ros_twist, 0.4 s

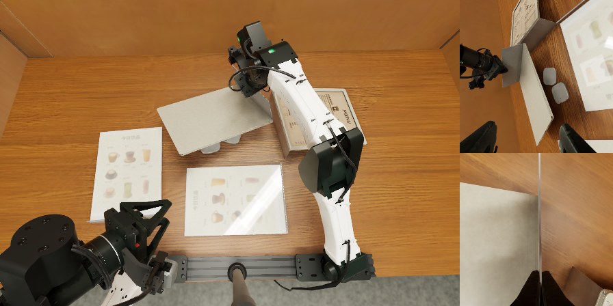R 523 -38 137, 39 10 -91, 51 -85 13, 2. L 116 148 335, 57 -59 -57, -58 21 -79, 45. Camera 67 29 793, 34 0 -94, -1 -100 0

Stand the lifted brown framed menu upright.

right_twist: {linear: {x: -0.099, y: 0.050, z: 0.020}, angular: {x: 0.41, y: 0.17, z: 0.81}}
right_gripper: {position: 0.000}
left_twist: {linear: {x: -0.001, y: -0.001, z: 0.001}, angular: {x: -0.01, y: 0.00, z: -0.02}}
left_gripper: {position: 0.045}
